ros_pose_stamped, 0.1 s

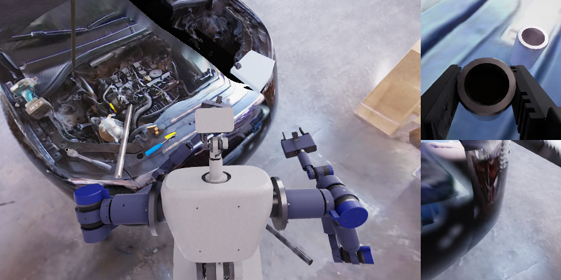R 444 -421 45, 94 2 -34, 13 -95 29, 82. L 639 -49 56, 73 -24 -64, -31 -95 1, 26. Camera -157 14 1156, 46 0 -89, -3 -100 -2
right_pose: {position: {x: 0.4440, y: -0.4212, z: 0.0455}, orientation: {x: 0.806, y: 0.136, z: 0.570, w: 0.082}}
right_gripper: {position: 0.0820}
left_pose: {position: {x: 0.6387, y: -0.0486, z: 0.0558}, orientation: {x: 0.894, y: -0.139, z: 0.419, w: 0.068}}
left_gripper: {position: 0.0256}

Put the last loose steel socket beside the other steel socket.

right_pose: {position: {x: 0.4439, y: -0.4211, z: 0.0454}, orientation: {x: 0.806, y: 0.136, z: 0.570, w: 0.081}}
left_pose: {position: {x: 0.6380, y: -0.0494, z: 0.0414}, orientation: {x: 0.896, y: -0.138, z: 0.417, w: 0.066}}
left_gripper: {position: 0.0128}
